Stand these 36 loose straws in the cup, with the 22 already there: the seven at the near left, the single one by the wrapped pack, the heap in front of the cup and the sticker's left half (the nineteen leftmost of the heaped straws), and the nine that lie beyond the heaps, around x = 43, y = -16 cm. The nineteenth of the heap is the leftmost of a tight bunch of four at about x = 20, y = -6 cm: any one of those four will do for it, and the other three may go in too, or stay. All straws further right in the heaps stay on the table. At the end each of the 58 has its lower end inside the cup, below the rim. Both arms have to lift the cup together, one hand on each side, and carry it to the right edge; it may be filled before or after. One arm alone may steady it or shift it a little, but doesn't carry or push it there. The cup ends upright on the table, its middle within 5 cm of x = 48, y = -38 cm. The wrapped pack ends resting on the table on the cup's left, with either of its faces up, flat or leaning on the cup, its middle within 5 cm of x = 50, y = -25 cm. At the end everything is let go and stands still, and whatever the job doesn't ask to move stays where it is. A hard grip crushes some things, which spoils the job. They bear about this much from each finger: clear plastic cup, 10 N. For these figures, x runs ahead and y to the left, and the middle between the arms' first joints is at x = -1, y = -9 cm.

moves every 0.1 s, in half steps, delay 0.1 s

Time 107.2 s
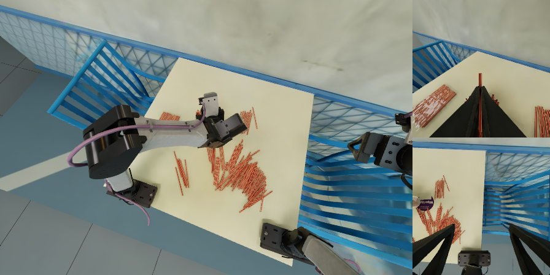C569 R602600276514588545596499472090 L494637336475528592597504525003

L505534497
L503534497
L501536494502500500500
L501540494
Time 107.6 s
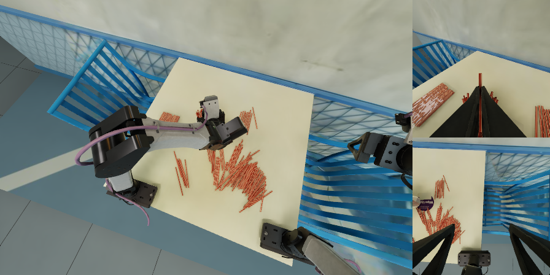C569 R602600276514588545596499472090 L494639336475527593597502526003

L501540494502500502500
L502532498
L502528498502498502514
L500522500502498502510
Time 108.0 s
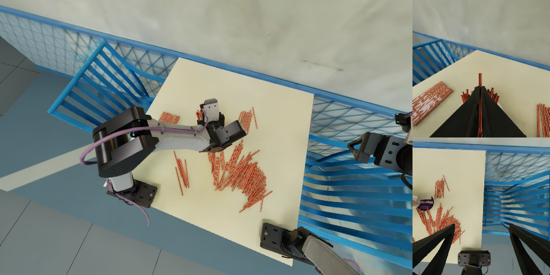C569 R602600276514588545596499472090 L495641335475526593597502526005

L500522500500498502505
L500520498
L500520498
L500520498
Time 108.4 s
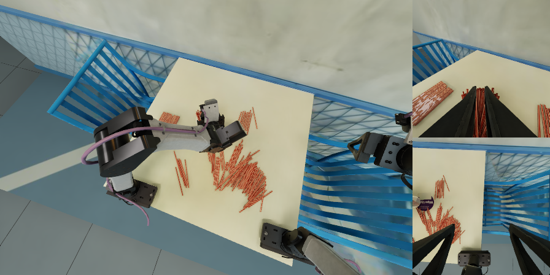C569 R602600276514588545596499472090 L494642335474526593596501526013

L500520500
L500520500
L500516500
L502512500
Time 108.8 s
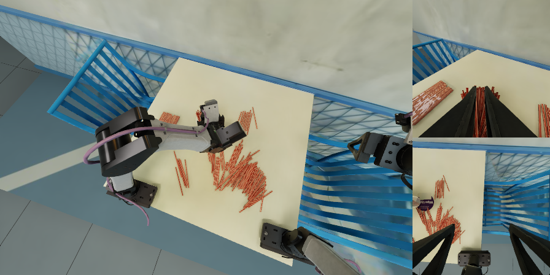C569 R602600276514588545596499472090 L494643335474526593596502526013

L502512500
L502512500
L500512500
L500510500
L502510500
L502510500
L502510500
L502510500
L502510500
L502508500
L502504500
hold
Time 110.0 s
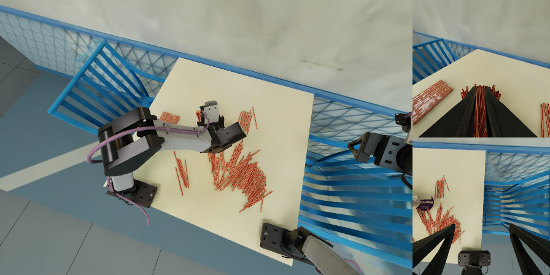C569 R602600276514588545596499472090 L494644335474526593596503527013

hold
hold
L506478489
L507456477496502499500
L511460461486506497500
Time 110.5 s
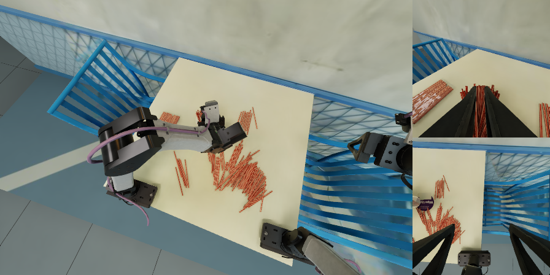C569 R602600276514588545596499472090 L495643334474526593596502526013

L505468450477508495500
L500492445465510492500
L501514441455512490500
L501532439449512491500
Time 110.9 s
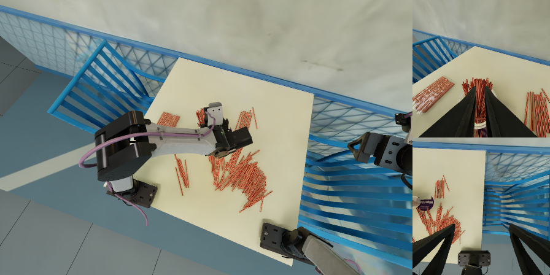C569 R602600276514588545596499472090 L498640328479535591598503522013

L503540437445514490500
L508540436445514488537
L510538435446514486537
L511538431446516486519
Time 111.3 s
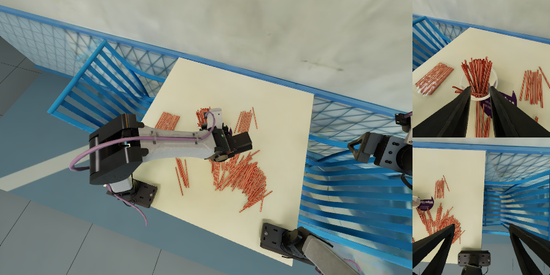C569 R602600276514588545596499472090 L500646319485555582599505515040

L510542428443516488500
L508544428443516490500
L506548426442518492500
L505558423442520492500
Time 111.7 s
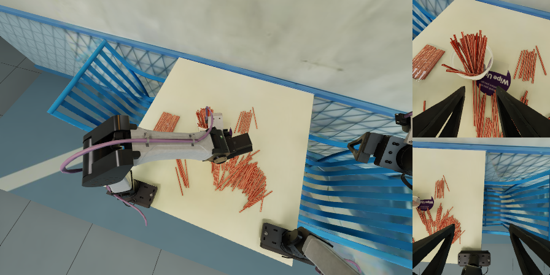C569 R602600276514588545596499472090 L503653310495575565600501508050

L505562423444520492500
L505546440457516493500
L508542455467514491500
L508542465475512492500
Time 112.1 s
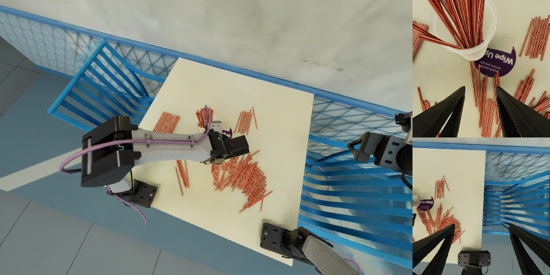C569 R602600276514588545596499472090 L503661303499586550600500502050

L503546470479510493500
L504542474483508494500
L502538480484508497500
L501536484488506499500
